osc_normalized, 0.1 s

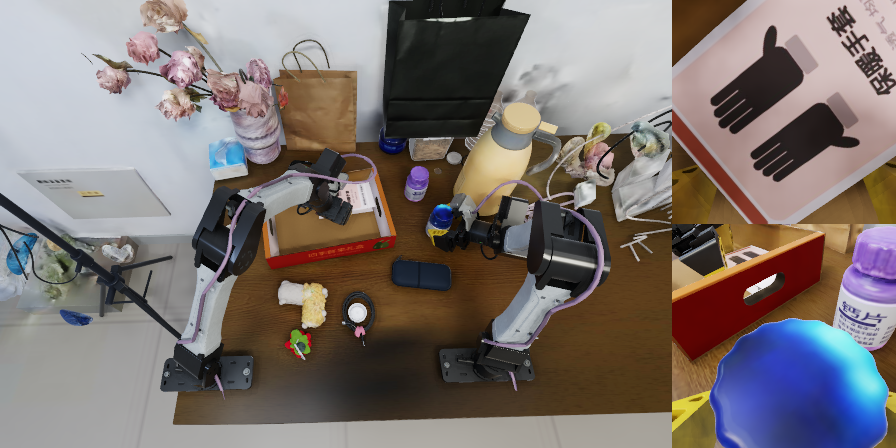R 351 -255 54, 52 78 -36, 82 -57 -3, 75. L 419 34 19, 28 -15 -95, -47 -88 0, 83. Camera -133 6 919, 49 1 -87, -3 -100 -2

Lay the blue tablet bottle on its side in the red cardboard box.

[0.000, 0.000, 0.000, 0.008, -0.001, 0.000, -0.45, 0.000, -0.001, 0.009, -0.008, -0.002, 0.000, -0.77]
